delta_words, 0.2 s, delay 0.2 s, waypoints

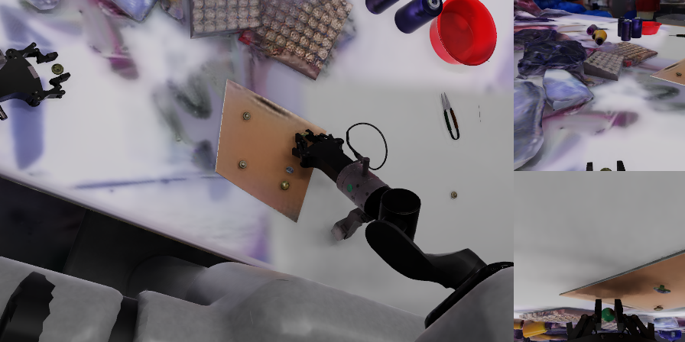R 396 845 166, -24 76 60, -93 -1 -37, 16. L -47 854 257, 77 40 49, 53 0 -85, 31. Camera 867, 33 94 11, 94 -33 0

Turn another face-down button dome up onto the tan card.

R left 1 down 1 near 2 tipaway 0 close 5 L down 2 tipaway 0 open 1
